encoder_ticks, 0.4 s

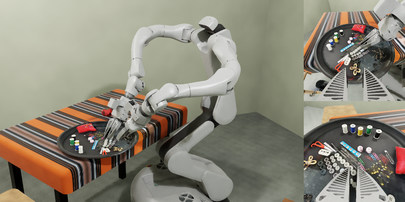R joints 28 -7 -136 -86 142 2 -34, 640 61 21, 57 19 -80, 33 -94 0, 18. L joints 22 66 53 -82 -35 24 -60, 603 250 101, 29 -60 -74, -90 -44 0, 47. Camera 985 1677 826, -33 -88 -34, -94 35 0
2365,1969,501,1071,3669,2076,1662,18,2297,2803,2648,1115,1653,2317,1367,47

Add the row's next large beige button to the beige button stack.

2364,1970,500,1072,3669,2079,1665,13,2297,2803,2648,1115,1653,2317,1367,48
